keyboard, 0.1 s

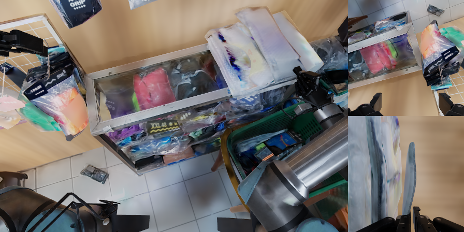R 452 673 506, -28 0 96, 0 -100 0, 8. L -348 350 334, 4 88 48, -100 2 6, 88. Camera 776, -4 90 43, 100 4 0

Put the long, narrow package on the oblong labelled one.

R> a4 f4 s1 x8
